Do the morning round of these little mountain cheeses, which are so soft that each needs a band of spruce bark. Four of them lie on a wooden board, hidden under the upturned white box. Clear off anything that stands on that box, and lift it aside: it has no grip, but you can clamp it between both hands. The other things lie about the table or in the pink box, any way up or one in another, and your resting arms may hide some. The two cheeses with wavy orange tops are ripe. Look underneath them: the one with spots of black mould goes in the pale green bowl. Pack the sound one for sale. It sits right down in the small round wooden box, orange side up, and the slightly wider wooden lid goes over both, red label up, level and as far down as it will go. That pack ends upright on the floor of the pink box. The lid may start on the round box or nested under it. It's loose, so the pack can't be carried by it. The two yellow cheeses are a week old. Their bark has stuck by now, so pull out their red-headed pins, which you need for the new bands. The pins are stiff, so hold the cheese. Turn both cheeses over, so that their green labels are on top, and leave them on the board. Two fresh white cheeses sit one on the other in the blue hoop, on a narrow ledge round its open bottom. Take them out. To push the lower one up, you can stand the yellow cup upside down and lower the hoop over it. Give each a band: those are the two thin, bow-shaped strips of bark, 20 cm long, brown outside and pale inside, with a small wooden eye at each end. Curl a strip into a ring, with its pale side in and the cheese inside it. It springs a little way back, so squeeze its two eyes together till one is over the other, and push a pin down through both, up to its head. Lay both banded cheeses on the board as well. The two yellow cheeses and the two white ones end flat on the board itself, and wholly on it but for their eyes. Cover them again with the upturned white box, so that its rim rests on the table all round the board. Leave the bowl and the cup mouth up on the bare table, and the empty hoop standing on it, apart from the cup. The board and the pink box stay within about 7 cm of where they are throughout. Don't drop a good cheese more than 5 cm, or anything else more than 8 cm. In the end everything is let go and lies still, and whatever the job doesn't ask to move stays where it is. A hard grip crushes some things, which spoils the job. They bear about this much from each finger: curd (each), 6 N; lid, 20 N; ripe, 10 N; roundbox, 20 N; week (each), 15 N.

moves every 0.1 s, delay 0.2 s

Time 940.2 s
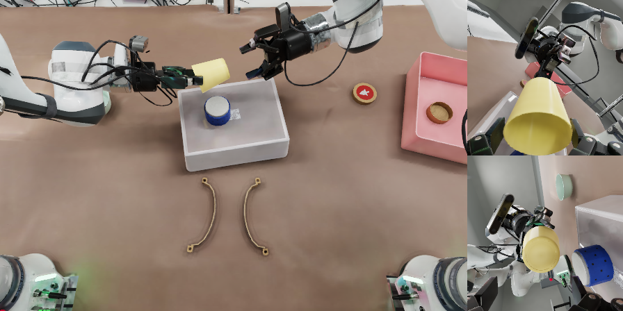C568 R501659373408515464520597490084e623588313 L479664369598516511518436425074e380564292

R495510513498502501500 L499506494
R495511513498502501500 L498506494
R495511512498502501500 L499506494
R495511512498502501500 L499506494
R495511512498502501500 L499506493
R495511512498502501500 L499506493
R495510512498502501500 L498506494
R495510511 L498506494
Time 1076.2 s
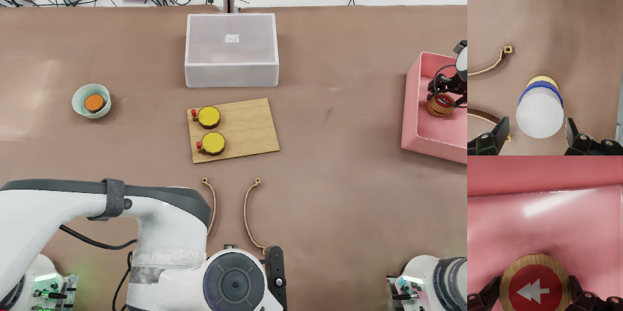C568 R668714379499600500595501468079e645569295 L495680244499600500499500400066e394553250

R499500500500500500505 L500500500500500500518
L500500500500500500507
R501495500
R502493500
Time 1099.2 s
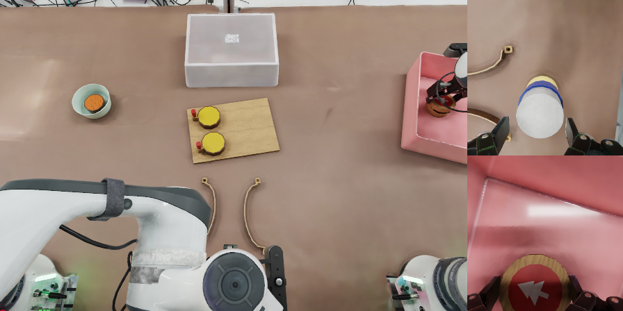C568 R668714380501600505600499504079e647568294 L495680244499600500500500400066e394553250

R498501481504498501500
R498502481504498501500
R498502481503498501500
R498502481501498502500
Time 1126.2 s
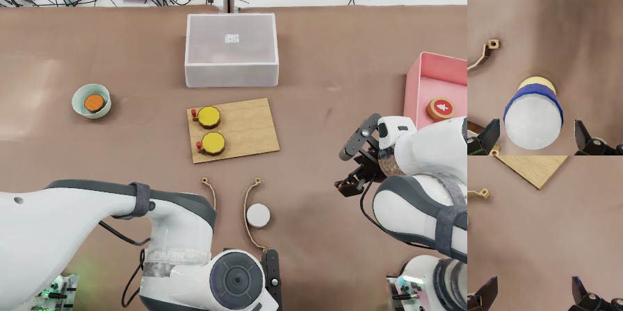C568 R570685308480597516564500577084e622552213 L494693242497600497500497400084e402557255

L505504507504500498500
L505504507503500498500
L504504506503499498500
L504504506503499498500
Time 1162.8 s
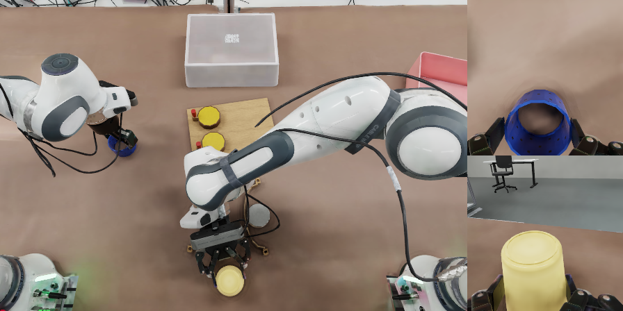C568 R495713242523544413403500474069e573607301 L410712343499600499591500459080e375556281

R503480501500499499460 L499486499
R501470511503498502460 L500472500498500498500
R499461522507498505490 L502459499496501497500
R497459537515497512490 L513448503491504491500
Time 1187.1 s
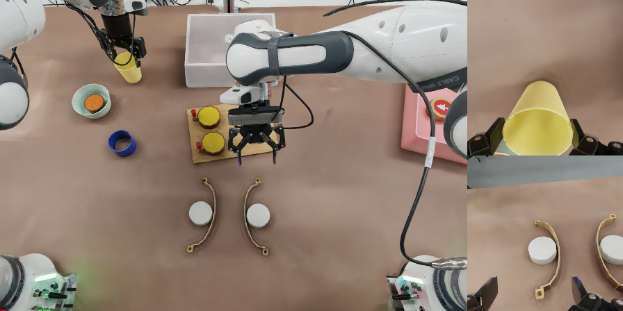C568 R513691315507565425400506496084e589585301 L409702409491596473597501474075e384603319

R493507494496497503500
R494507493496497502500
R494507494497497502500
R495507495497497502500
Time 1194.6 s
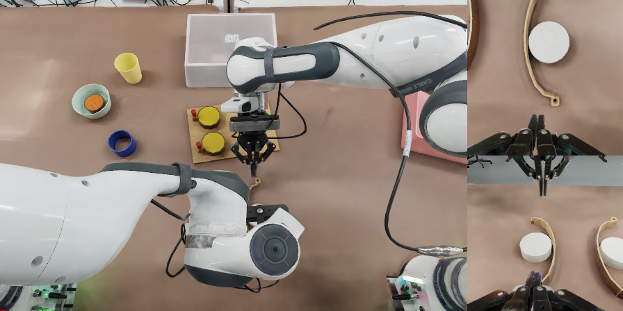C568 R511702312505559419400498493000e588595307 L513699258500600506600500505000e414566257

R500507505503500498500 L501513507
R500507504503500497500 L500506506
R500507504503500497500 L500501504
R500508504503500497500 L499500503
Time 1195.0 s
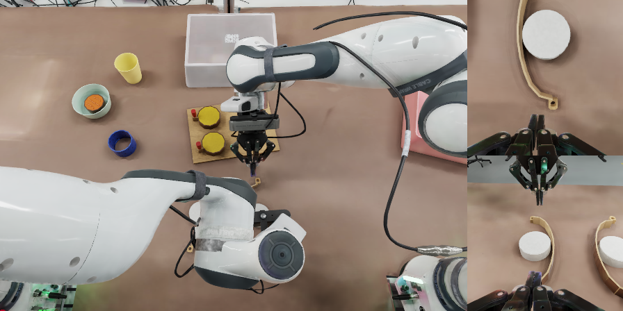C568 R511702313504559420400498493000e588596307 L515706258498600506600502506000e419570257

R500508504503500498500 L498500503
R500508504503499498500 L498501503
R500508504503499498500 L497501503
R500508504503499498500 L497501503
R500508504503500498500 L497501503
R500508504503499498500 L497501503
R499507503502500498500 L497501503
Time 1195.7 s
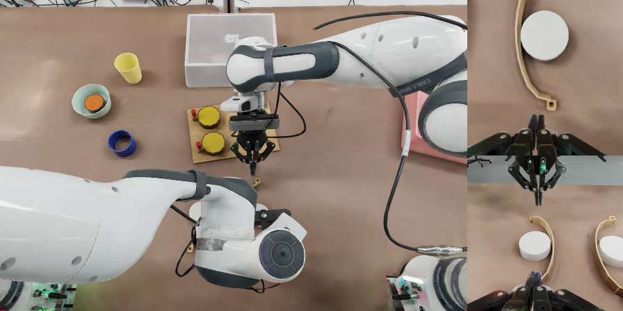C568 R511702313505560420400498493000e588596307 L515705259498600506600501506000e419570257

R498506502 L497501502
R498506502 L496501500
R498505501 L496500499
R498505502 L495500499
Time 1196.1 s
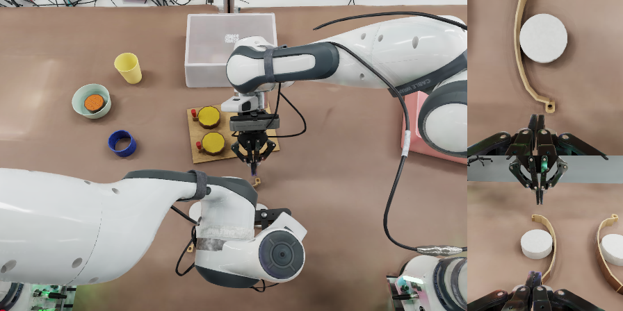C568 R511703314505560420400498492000e588596307 L516706259499600507600501506000e419570257

R498505502 L496499500
R498505501 L496499501
R498505501 L496499501
R498505501 L496499501
R498505501 L496499500
R498505501 L496499500
R497505501 L496499500
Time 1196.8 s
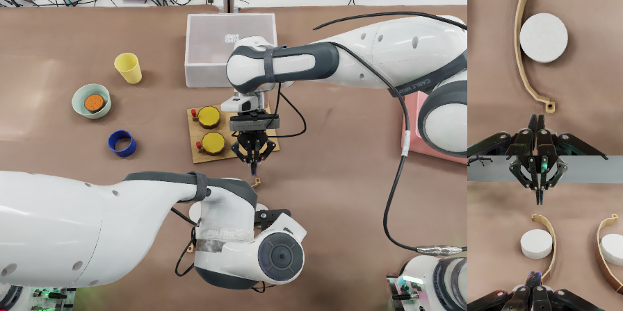C568 R511703314505560420400499492000e588596307 L515706259499600508600500507000e419570256

R497504501 L497498500
R498502501 L498497501
L498497501
L498496501
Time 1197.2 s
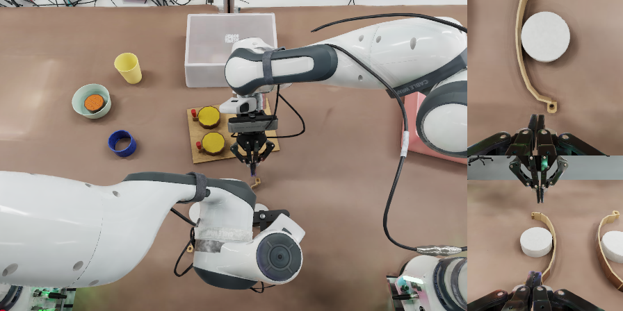C568 R511704314506561421400500492000e587597307 L515707259499600507600500506000e419570256

L498496501
L498496501
L498496501
L498497501
L498497501
L499498501
R500505499 L499503500
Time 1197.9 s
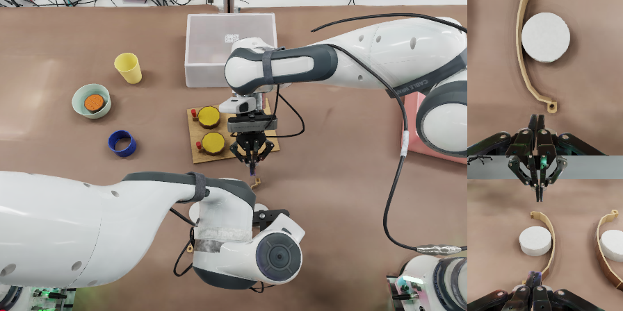C568 R511704314506561421400500492000e587597307 L515706259499600508600500506000e419570256

R499509499 L500508500
R498516499 L500516500
R497521499500499500500 L501522499
R497524499 L502528499
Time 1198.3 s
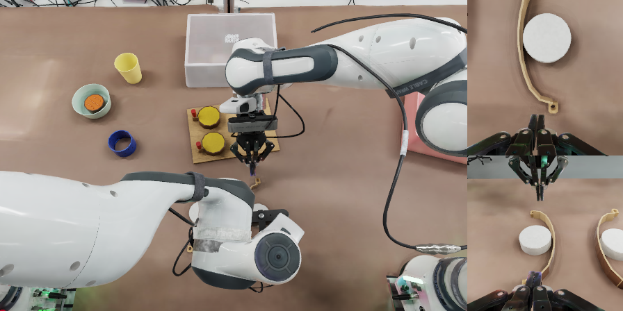C568 R511706314506561421400500493000e587598308 L514707259499600508600500507000e419570256

R497525500 L504531498
R497521500 L505528498
R497517501 L506524498
R497510501 L507516499
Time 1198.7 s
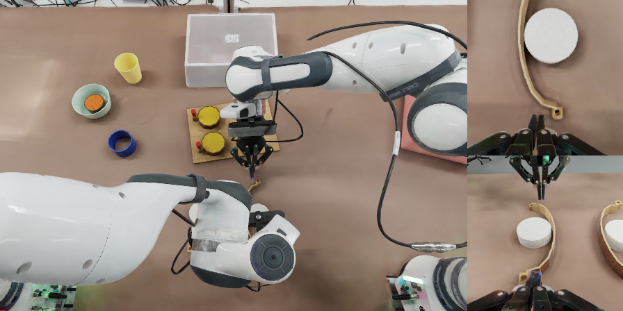C568 R511711314505560421400500493000e587602309 L513712259499600508600500507000e420572257

R497505501502497501500 L508510499
R499501499502497501500 L509506502
R501500496502497501500 L510505505
R507500493 L514505509
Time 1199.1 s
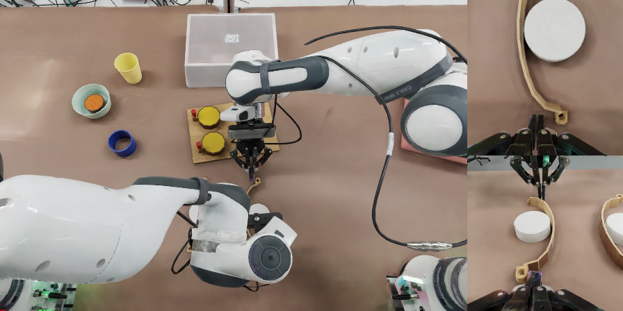C568 R510715314505560420400500494000e586604310 L513715259499600508600500507000e422574257

R512500490 L518506512
R519500487 L521506513
R524498486 L523507513
R529495486 L523507513
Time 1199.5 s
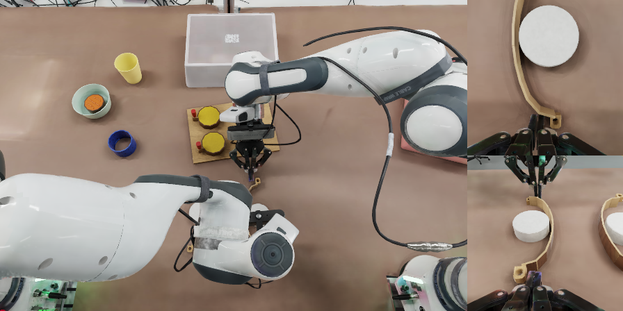C568 R510716313505560421400500494000e587604310 L515715262501600508600499508000e423575257

R531494487 L523507514
R533494486 L523507515
R533493483 L522506517499502502500
R532493481 L520506520499502502500
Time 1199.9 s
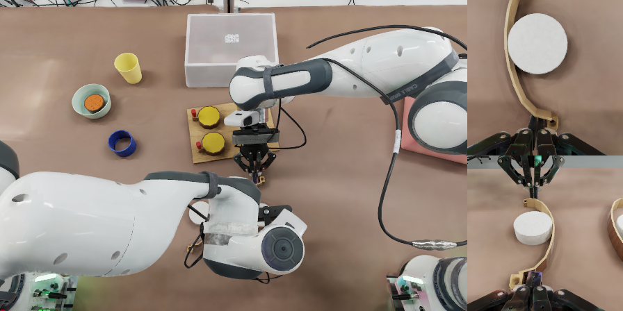C568 R515716311505561421400500493000e588601310 L521715264501600509600498508000e425577258

R531493479 L519506521499502502500
R529493477 L517506522499502502500
R528493476e516471493 L516506523499502502500
R527493474e516473493 L515506525501502502500
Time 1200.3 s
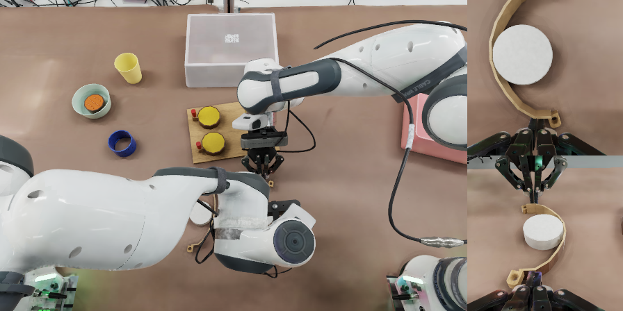C568 R520716308506561421400500493000e591596309 L525715268501600510600498509000e427581259

R526494473 L513505526504502503500
R525494473 L511505526506502503500
R524493473 L510505526508502503500
R522494473 L508504524509501503500
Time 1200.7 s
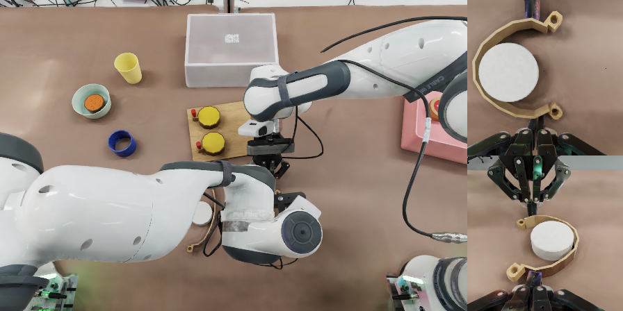C568 R523716303505561421400500493000e594593309 L528715273501599512600498508000e428583260

R520494474 L506504521509500503500
R518494477 L504504519507500503500
R517493479 L503504517506500503500
R517493480e510482493 L502505518504500503500
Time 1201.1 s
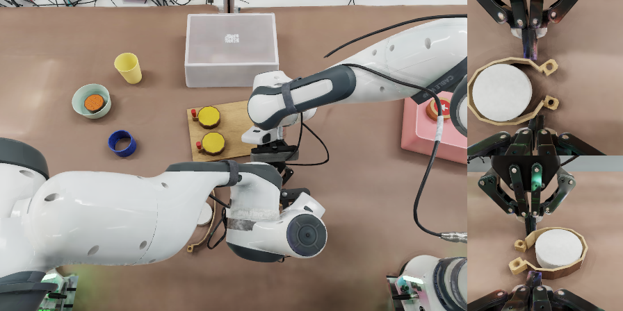C568 R525716298506561421400500492000e596590308 L530715278500598520600498507000e430584259

R516493479e510483494 L502505520504499503500
R517493480 L501505519503499503500
R518494482 L501505519503499503500
R517495486 L501505514
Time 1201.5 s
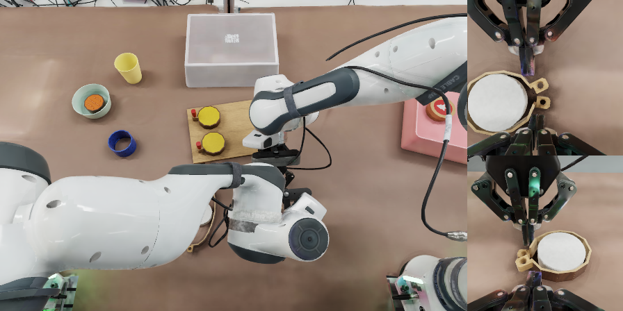C568 R525716295505561421400499492000e597588307 L530715281500597523600498506000e430585258

R516495489 L501507511
R515495490 L500507509
R515495492 L500508508
R515495492 L500508507
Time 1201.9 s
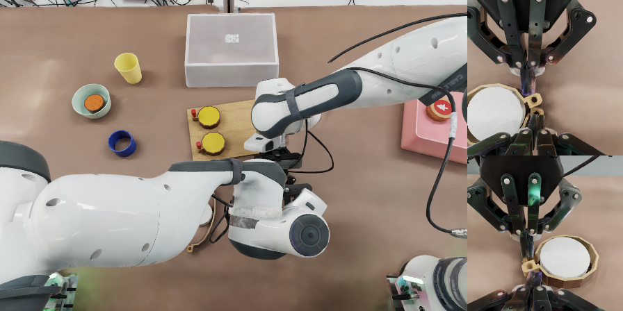C568 R526716293505561421400498492000e598588308 L530714283500597524600498507000e430585258

R515495492 L500508506
R515495493 L500508506
R515495493 L500508506
R515495493 L500508506
R515495493 L500508505
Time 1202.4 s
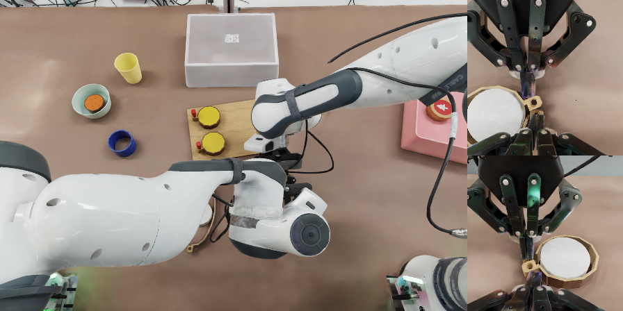C568 R526716293505561421400498492000e598588307 L530714284499597525600499507000e430585258

R515495493 L500508505
R514495493 L500508504
R513495493 L499508504
R510497493 L499508504
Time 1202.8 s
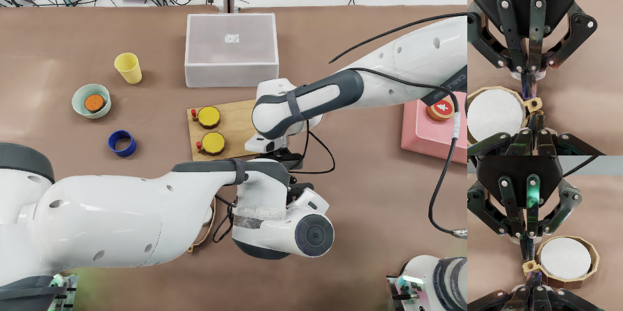C568 R527716292505562422400499492000e598587307 L531714284498597525600500507000e431586258

R507498494 L498508504
R505500495 L498508504
R504500496 L498508504
R503500497 L498508504
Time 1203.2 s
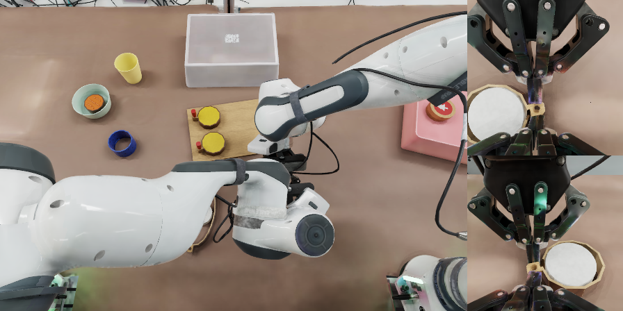C568 R529715292506562422400500492000e598585306 L531714284498597525600500507000e431586258

R503500497 L498508504
R503500497 L498508504
R503500497 L498508504
R503500497 L498508504
R502500498 L498508504
R502500498 L498508504
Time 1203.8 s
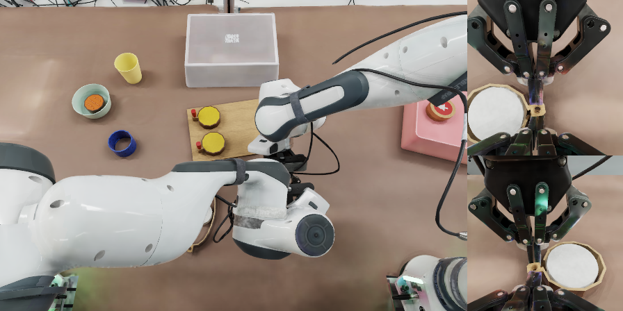C568 R529715291507562422400500492000e599584306 L531714284498597525600500507000e431586258

R501500497 L498508504
R500500497 L498508504
R499499498 L498508504
R499499498 L498508504
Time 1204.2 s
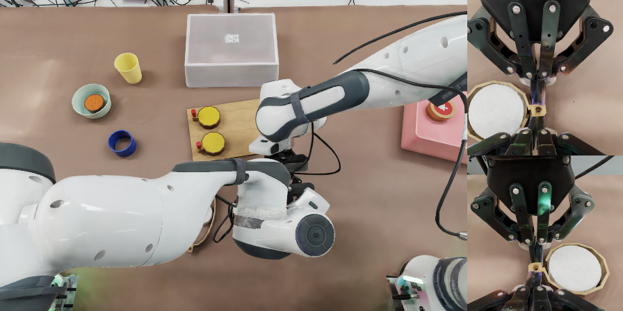C568 R530715291507562422400500491000e599584305 L531714284498597525600500507000e431586258

R499499498 L498508504
R499499498 L498508504
R498498502 L499504502
R498497506 L500499501
R497492518 L500498495
R495488529 L501498488
R492482540 L501500483
R489480549 L502502478
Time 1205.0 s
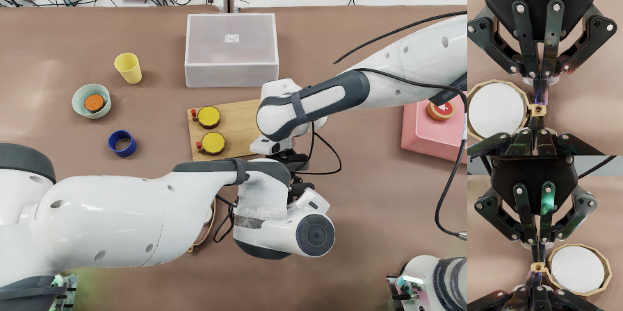C568 R531714292507562422400500491000e599584305 L531714284498597525600500507000e431586258

R488481548 L502505479
R489484544 L502507483
R491490535 L502505493498498499500
R492496527 L503500502497496498500
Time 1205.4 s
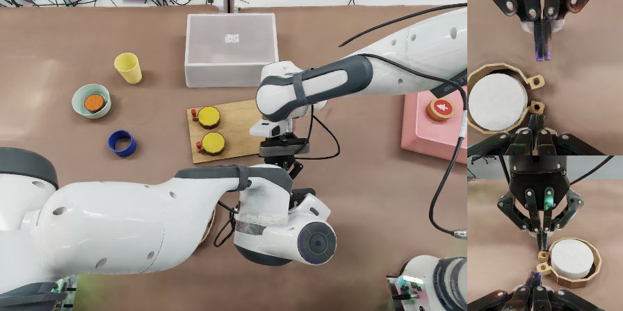C568 R530708302507561421400500491000e599584306 L531716281497597525600501506000e432587257

R493495520e502513510 L503499510495493498500
R494493516e504510508 L503499515493490498500
R489483520500503500500 L503499514492489497500
R484473525501506499500 L503500510491488497500
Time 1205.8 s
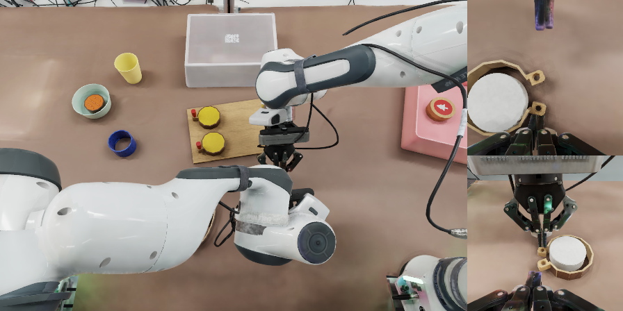C568 R530705306506561421400500492000e600584306 L531717282496597525600501509000e432588257

R471471540502516498500 L503500503490488497500
R459471552503525498500 L504500498489488497500
R446475564503533498500 L504500495489488497500
R439481573503538498500 L504500495489488497500
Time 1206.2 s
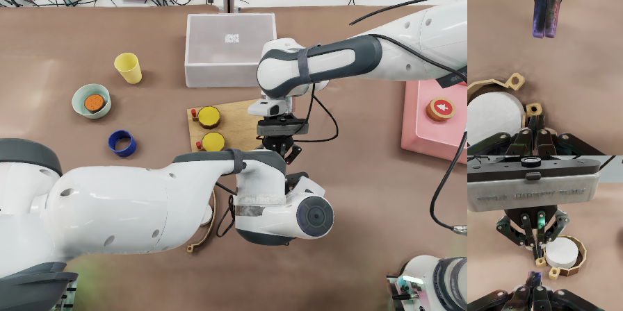C568 R526699311501562422400500498000e601583306 L530717289496598520598500520000e432589261

R435487578503539498500 L504500496490488497500
R433492580503538498500 L503500497492487497500
R431496581502538498500 L503500498493487498500
R429499582501537499500 L502500497493486498500
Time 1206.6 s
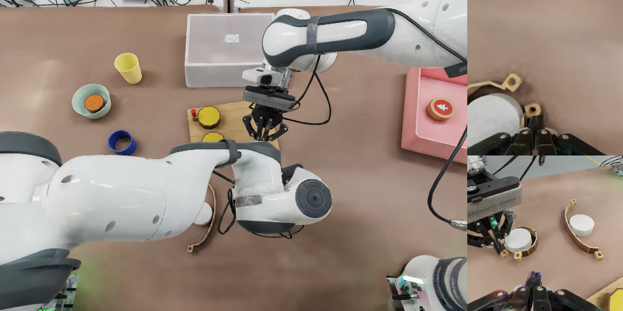C568 R512691329476566429405501532000e603583306 L530717291496599514595500530000e432589263

R431503579501538499500 L502499497494486498500
R433506576501539499500 L501499499494486498500
R441509567501534499500 L500499500495486498500
R449511559500529499500 L500499501496486498500
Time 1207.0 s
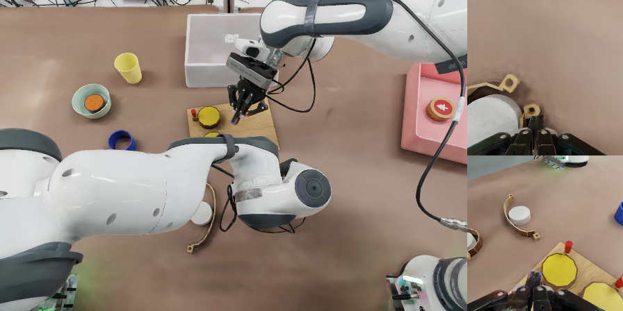C568 R495688350454569445423500564000e600587308 L530717293495599511591500541000e432590265

R460518547499522499500 L499499501496486498500
R468525539499517500500 L499499501496486498500
R477526529499512501500 L499499500496488499500
R483525522498508501500 L499499499497490499500
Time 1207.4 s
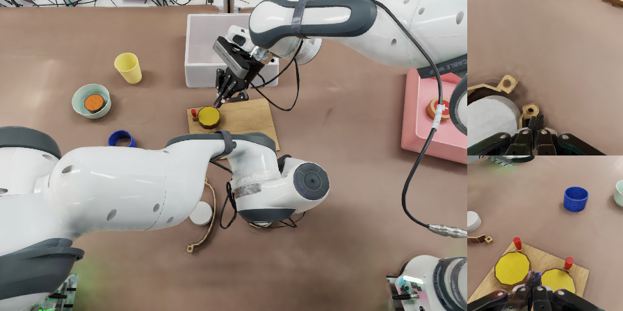C568 R483690364442572461444500583000e596592309 L530717295495599509584499553000e431590265

R487518518498506501500 L500499497497493499500
R488511517498505501500 L501499495497496499500
R488507517499505501500 L501499494497497499500
R488505516499505501500 L501499494497498499500
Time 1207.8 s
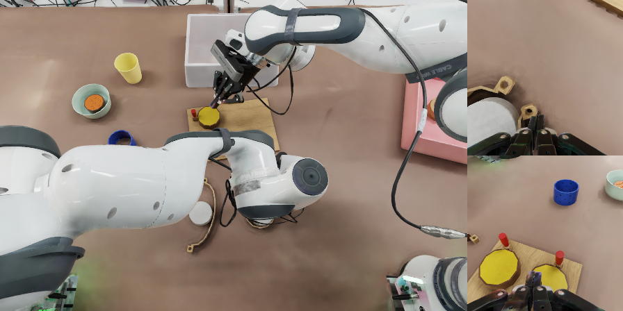C568 R482695365441572462446500584000e594595310 L529717296494599509581499558000e431590266

R488506515499505501500 L505497495497498499500
R489506514499504501500 L510495497497498499500
R489506514499504501500 L510495497497498499500
R489506514499504501500 L509495496497498498500
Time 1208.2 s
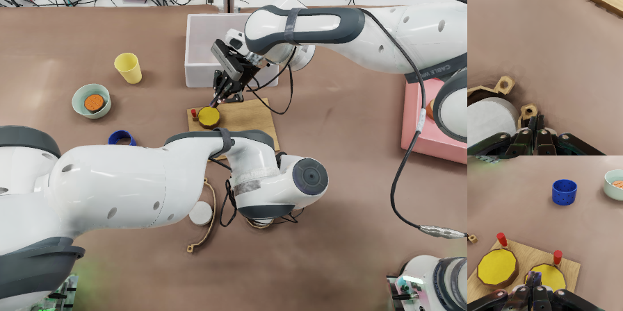C568 R481695366441571463447500585000e594596310 L529717297494599509581500559000e431590266

R489506514499504501500 L508495493496498498500
R489507514499504501500 L506495492496498498500
R490506514499504501500 L505495492496498498500
R491503514500503501500 L505495492496498498500
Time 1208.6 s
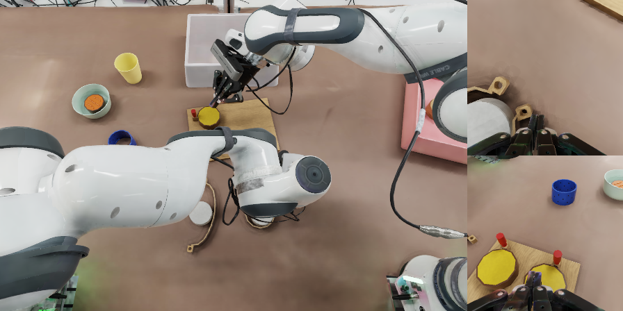C568 R481696366441571463447501585000e594597311 L530717297494599509581499559000e432591266

R493499514500503501500 L505495492496498498500
R494495514501503501500 L505495492496498498500
R495494513 L505495492496498498500
R495494512 L505495492496498498500
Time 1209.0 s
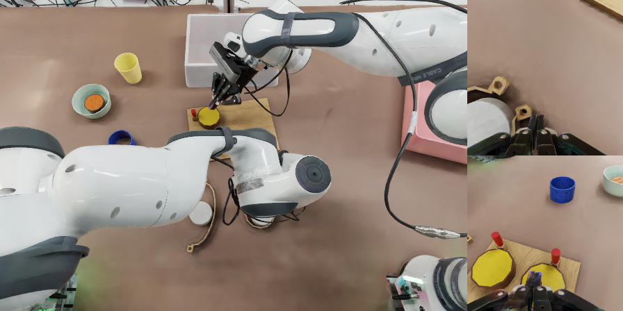C568 R480698366440571462448502585000e593599311 L530717297494599509581499559000e432591266

R495495512 L505495493497499499500
R495495512 L504495495
R495495512 L502496496
R495495512 L501497496
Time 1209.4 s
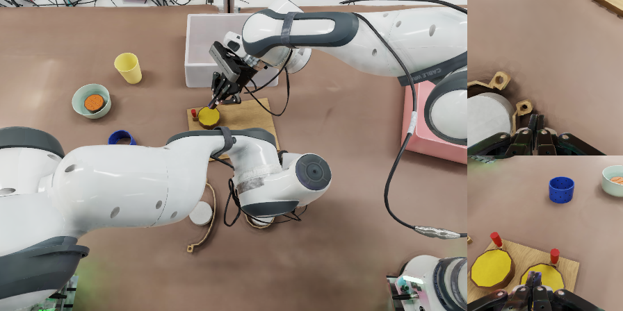C568 R480698366440571463448502586000e593599311 L531716296495600507579500561000e432591266

R496495512 L501498496
R496496510 L501498496
R497498507 L501498496
R498500505 L501498496
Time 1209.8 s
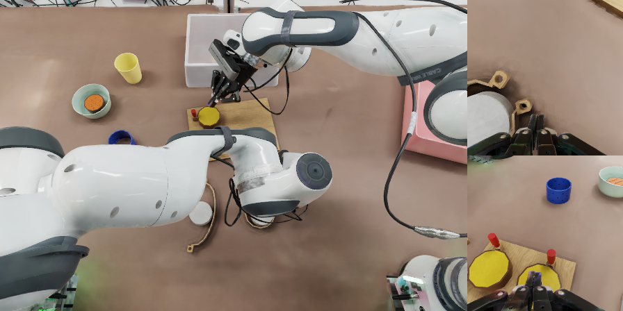C568 R479697368440571464449501586000e593599311 L531716297495600507579500561000e432591266

R498501504 L500499496
R498501503 L500499496
R499500502 L500499497
L500499498
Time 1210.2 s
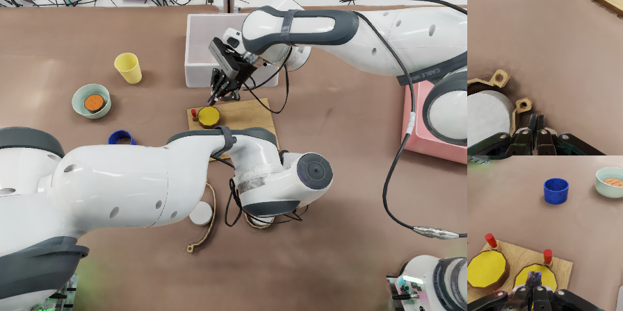C568 R479697369439571464450500587000e593599311 L531716296495600507579500561000e432591266

L500499498
L500499498
L500499498
hold
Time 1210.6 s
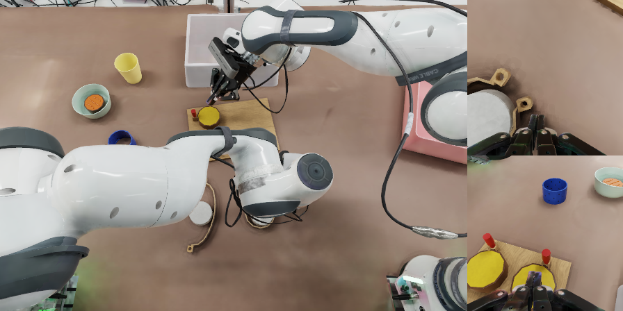C568 R478697369439571465450500587000e592600311 L531716296495600506579500561000e432591266

hold
hold
L502497501
L505496502
L505491503
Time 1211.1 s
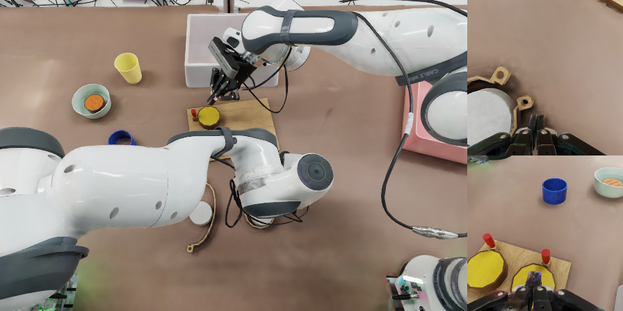C568 R478697369439571465450500587000e592600311 L532716295495600506580501561000e432591266

L504488502
L501479503501503499500
L497470504501506499500
L483466514503513499534
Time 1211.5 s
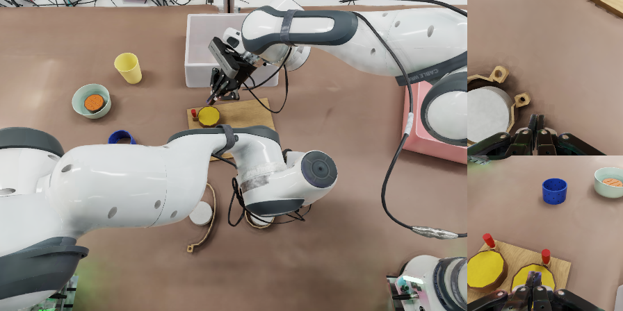C568 R478697369439571465450500587000e592600311 L533713296495600506580500560000e432591266

L470465524504518498534
L458471531507526498533
L451477535509533497522
L445482536510537496510
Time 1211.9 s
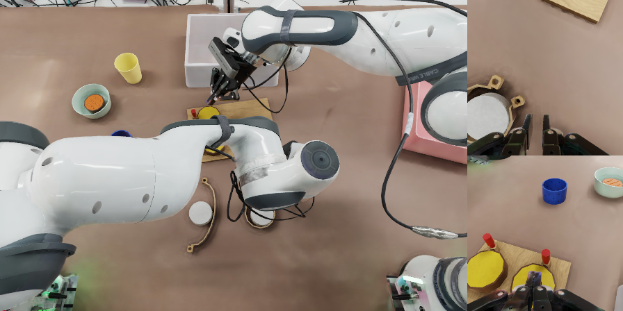C568 R478697369439571465450500587000e592600311 L533706300498600508587498549017e429586266

L442484534510539495500
L438484536510540495500
L435483538510540495500
L433483539510540495500
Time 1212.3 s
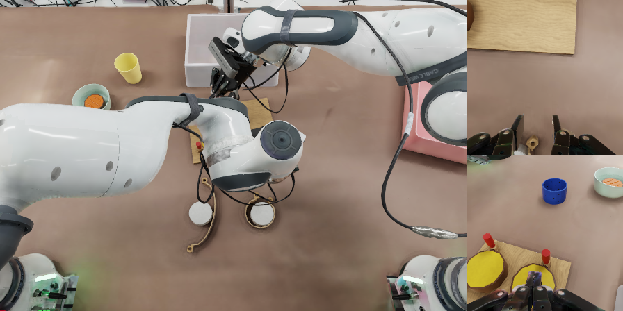C568 R478697369439571465450500587000e592600311 L522701313506599516599491514033e420576271

L433482538511541495500
L434482537511541495500
L435483535511541495500
L440484531510538496500
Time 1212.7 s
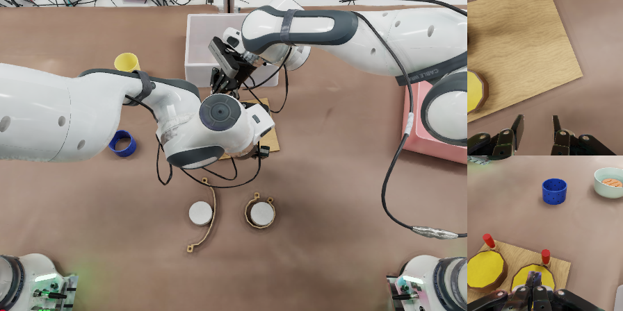C568 R478697370439571465450500587000e592600311 L506698329519596519595487473033e407568277

L446485527509534496500
L452486523508531496500
L457487520507529496500
L460488518507529496500
